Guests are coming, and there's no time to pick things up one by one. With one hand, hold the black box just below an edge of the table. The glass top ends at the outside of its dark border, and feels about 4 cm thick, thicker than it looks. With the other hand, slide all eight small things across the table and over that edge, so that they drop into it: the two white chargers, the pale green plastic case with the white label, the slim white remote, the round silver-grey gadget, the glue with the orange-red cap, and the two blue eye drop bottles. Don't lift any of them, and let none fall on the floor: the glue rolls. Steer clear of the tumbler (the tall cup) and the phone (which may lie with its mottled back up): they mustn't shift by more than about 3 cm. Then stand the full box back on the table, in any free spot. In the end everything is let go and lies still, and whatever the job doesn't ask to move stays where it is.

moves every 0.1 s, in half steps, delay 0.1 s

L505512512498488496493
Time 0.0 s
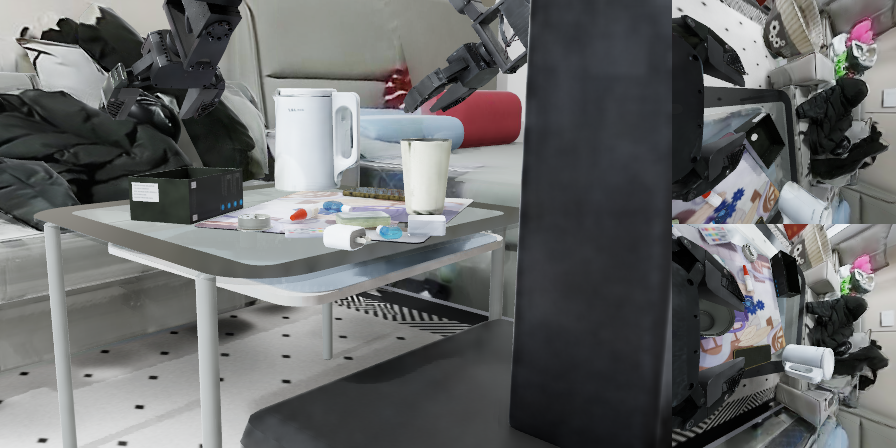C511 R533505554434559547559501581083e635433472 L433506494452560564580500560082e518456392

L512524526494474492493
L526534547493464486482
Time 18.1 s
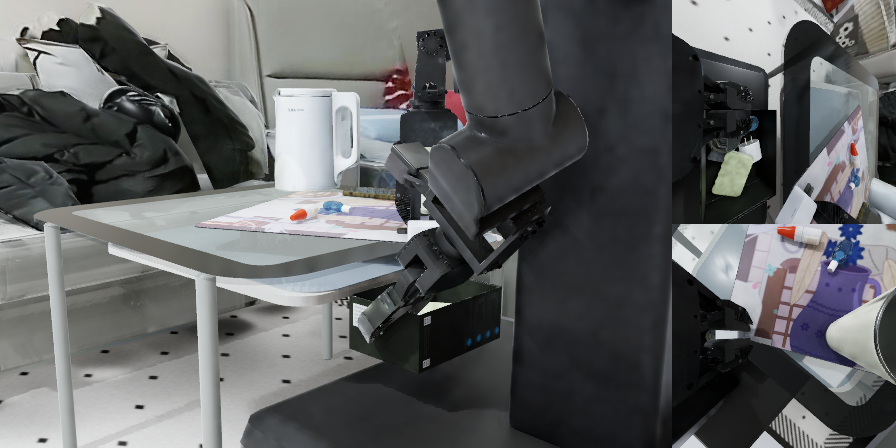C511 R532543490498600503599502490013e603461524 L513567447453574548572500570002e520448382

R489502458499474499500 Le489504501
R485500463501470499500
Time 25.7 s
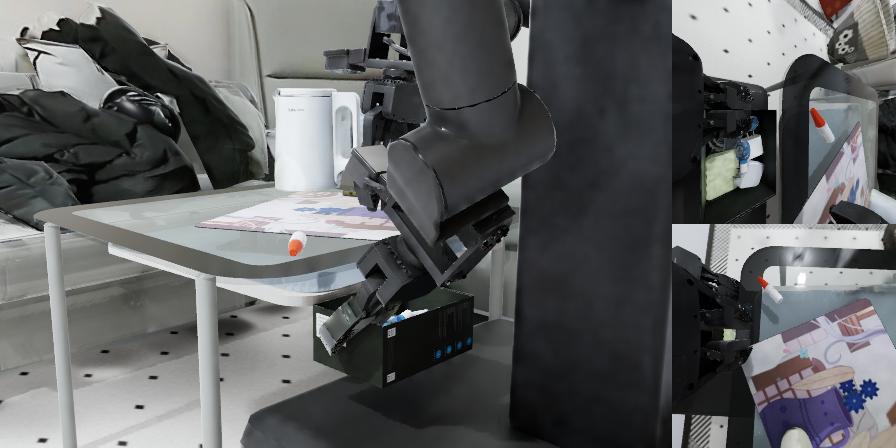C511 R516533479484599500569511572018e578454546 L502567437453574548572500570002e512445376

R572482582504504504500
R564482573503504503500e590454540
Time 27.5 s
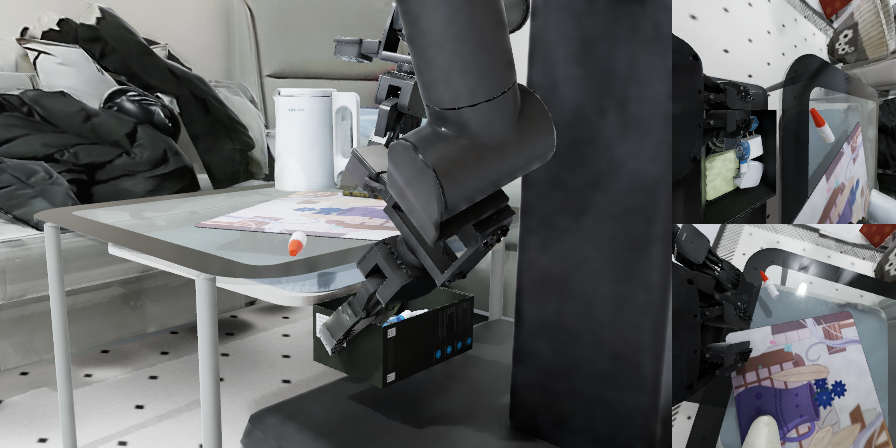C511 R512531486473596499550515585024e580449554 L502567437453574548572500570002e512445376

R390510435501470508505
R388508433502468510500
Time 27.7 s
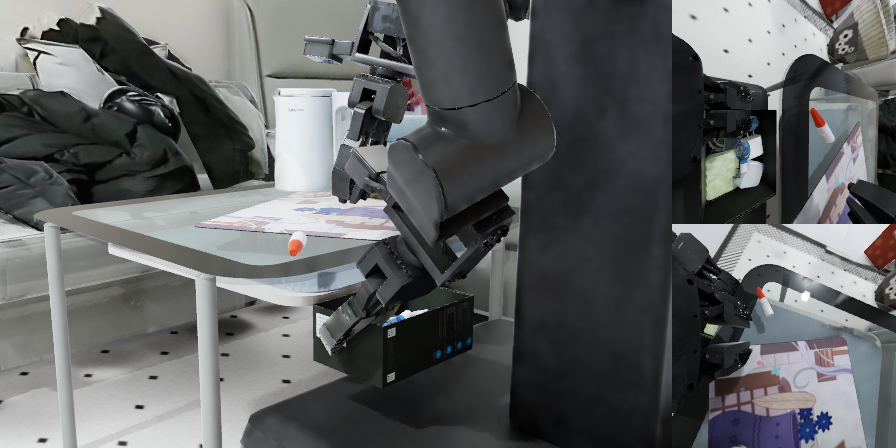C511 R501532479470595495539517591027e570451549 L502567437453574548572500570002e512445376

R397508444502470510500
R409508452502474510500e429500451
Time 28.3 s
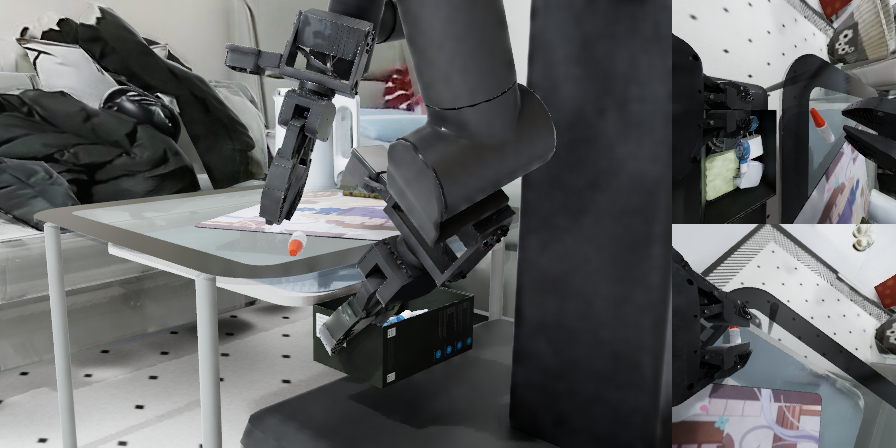C511 R478537465469594489517516597029e549451535 L502567437453574548572500570002e512445376

R520532499506502484500
R539512492505502486500e511516475
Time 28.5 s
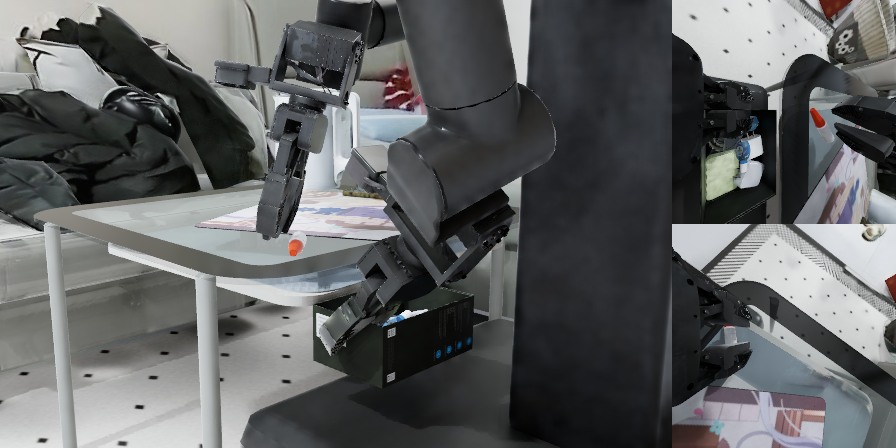C511 R478542466473596492518513598029e546452532 L502567437453574548572500570002e512445376

R559504485502502486500e532524482
R570502479501506487500
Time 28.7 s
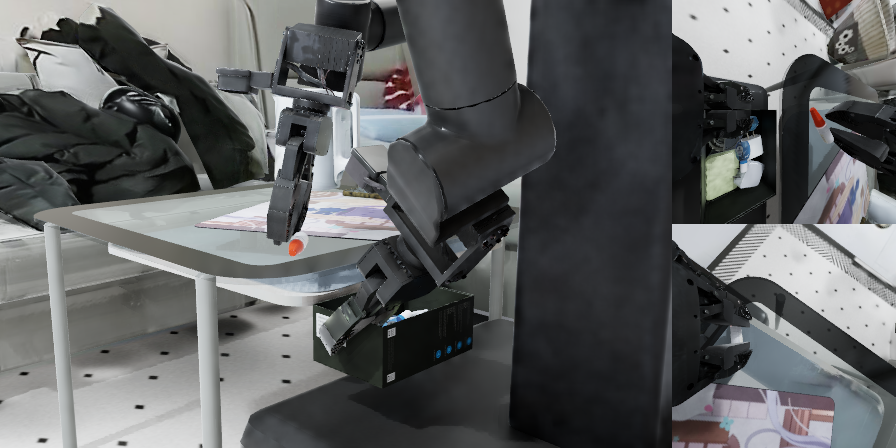C511 R483543465478597494519510598029e548453531 L502567437453574548572500570002e512445376

R575502481501508487500
R577502477501508487500
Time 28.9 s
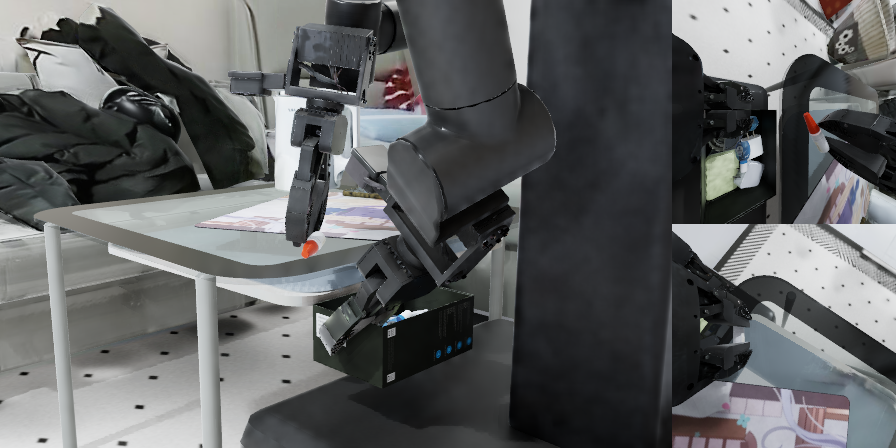C511 R490543464483598495522509597029e551455530 L502567437453574548572500570002e512445376

R568502480502508489500
R564502479501508490500
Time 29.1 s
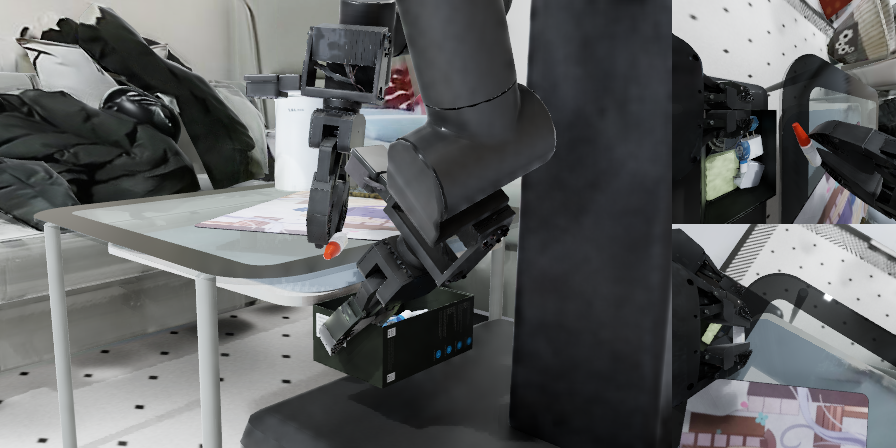C511 R497543463487599496525507597029e555457529 L502567437453574548572500570002e512445376

R557500481501510493500
R554500484501510493500e540518482
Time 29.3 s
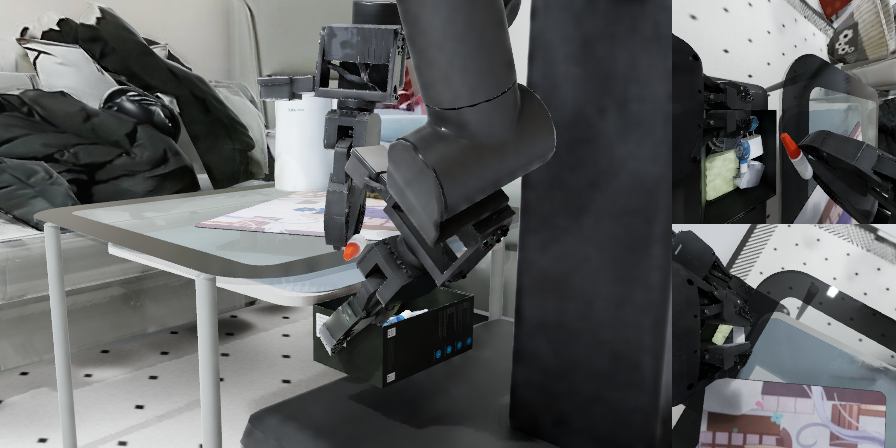C511 R503543461490599497529505596029e558459528 L502567437453574548572500570002e512445376

R550502483502508494500
R547502483502510494500
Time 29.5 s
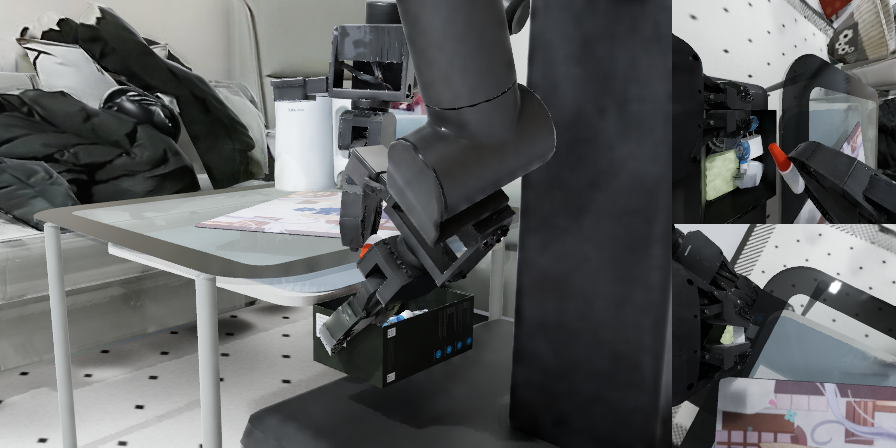C511 R508543460492600499532504595029e562460527 L502567437453574548572500570002e512445376

R515484492499506501500
R485468502494502510500
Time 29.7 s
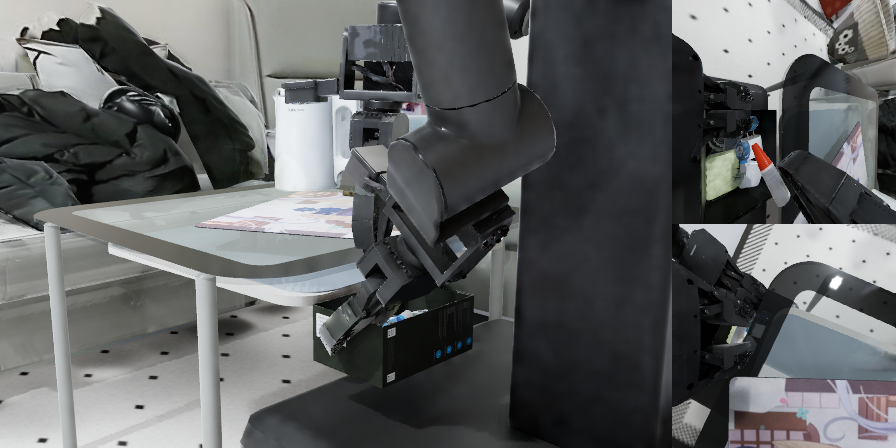C511 R512543458493600499535503594029e565461526 L502567437453574548572500570002e512445376

R464456519490502518500
R464450529490502520500
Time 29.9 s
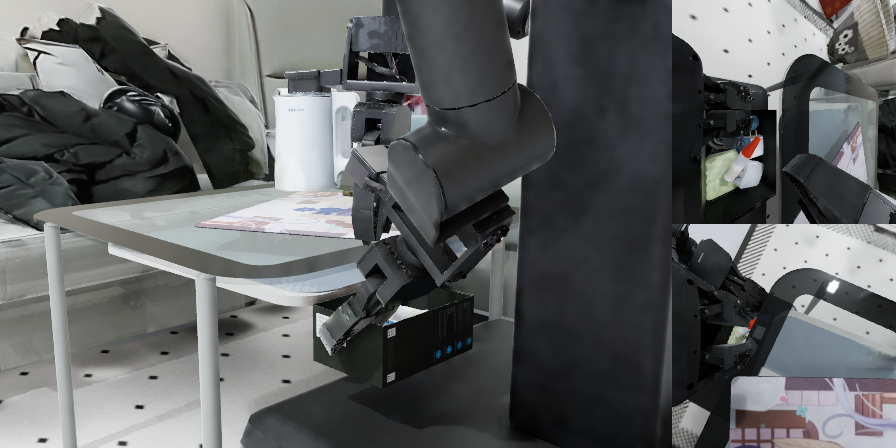C511 R510540459489599496535507593029e567461529 L502567437453574548572500570002e512445376

R499462550497512513500
R531474565499522504500
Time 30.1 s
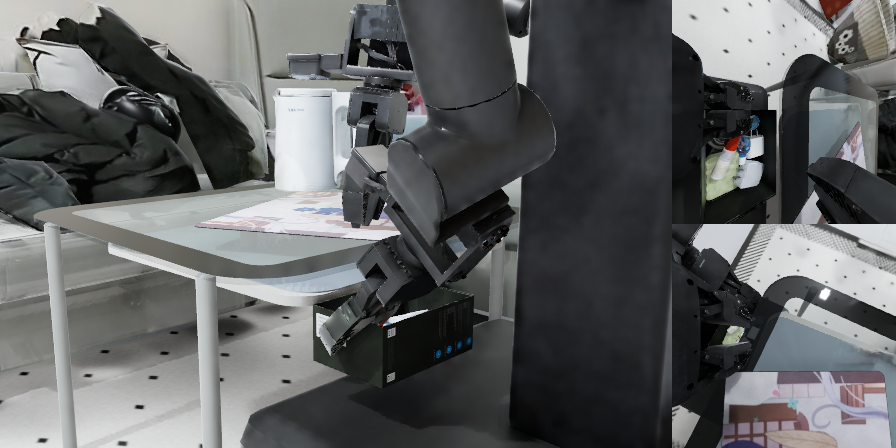C511 R507535463483598494536512592029e570460534 L502567437453574548572500570002e512445376

R562482581501528501500
R571482589501530501500
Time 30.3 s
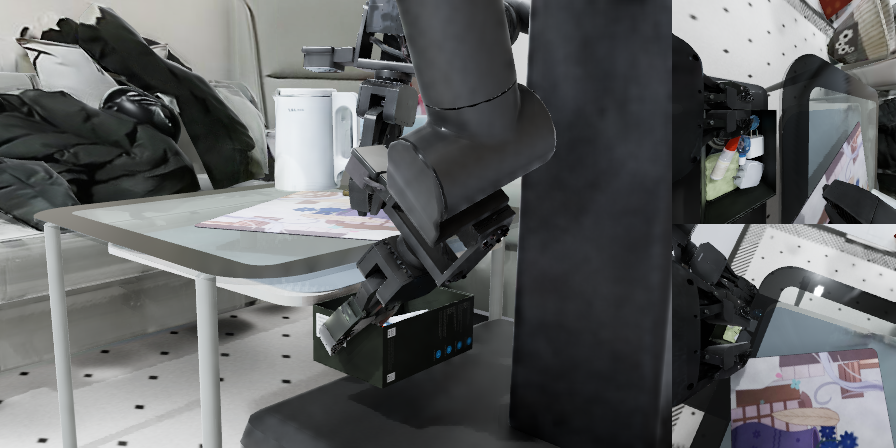C511 R512534472481598496544512589029e578458539 L502567437453574548572500570002e512445376

R578482590500530500500
R574480592501530501500
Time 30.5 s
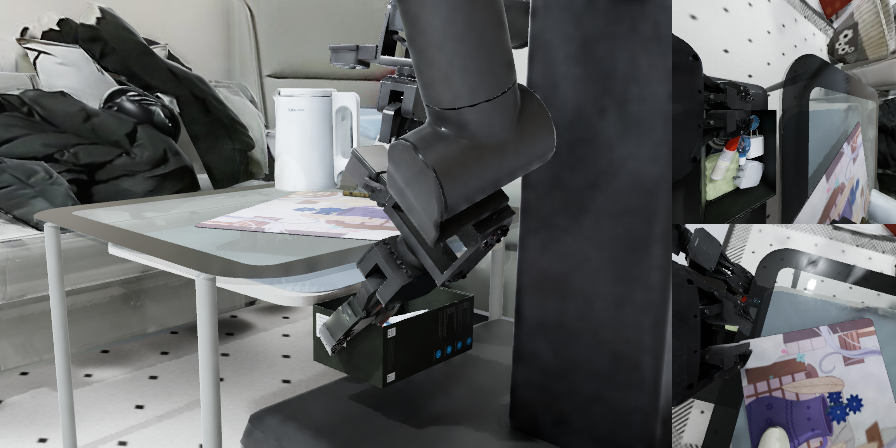C511 R519532482481598499554511584029e589455544 L502567437453574548572500570002e512445376

R566482582501528501500
R558484573501524501500e590454519
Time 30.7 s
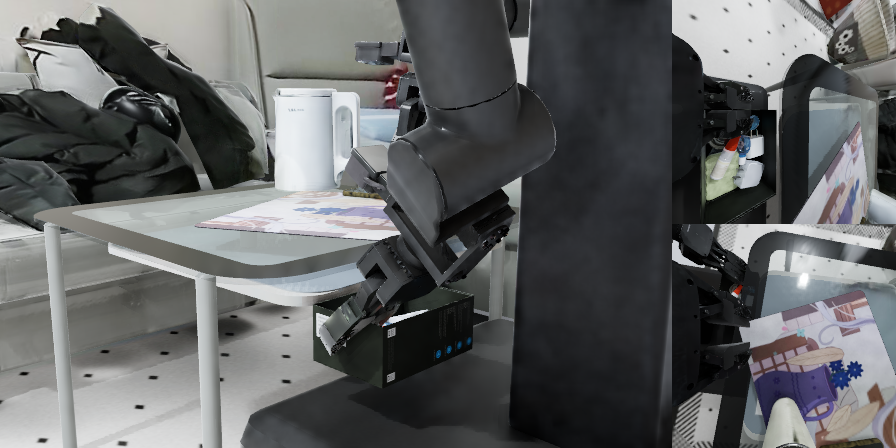C511 R527531492481598502562510577029e599450549 L502567437453574548572500570002e512445376

R541488550501518501500e566466507
R529492531500512500500
